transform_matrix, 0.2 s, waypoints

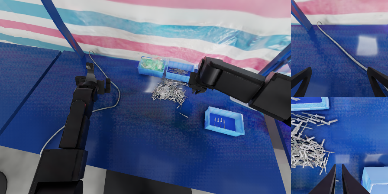R 552 -220 65, -2 0 -100, -31 -95 1, 11. L 616 252 77, 85 5 -52, -1 -99 -13, 99. Base. Camera 221 23 584, 50 -1 -86, -1 -100 1
right matrix: 0.951 -0.308 -0.015 0.552 -0.308 -0.951 -0.001 -0.220 -0.014 0.006 -1.000 0.065; gripper: 0.011
left matrix: 0.520 -0.013 0.854 0.616 -0.114 -0.992 0.054 0.252 0.846 -0.125 -0.518 0.077; gripper: 0.099
base: 0.000 0.000 0.000

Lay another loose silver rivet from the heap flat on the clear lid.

right matrix: 0.955 -0.296 -0.015 0.554 -0.296 -0.955 0.007 -0.184 -0.017 -0.002 -1.000 0.068; gripper: 0.010
left matrix: 0.520 -0.013 0.854 0.616 -0.114 -0.992 0.054 0.252 0.847 -0.125 -0.517 0.077
base: 0.000 0.000 -0.001
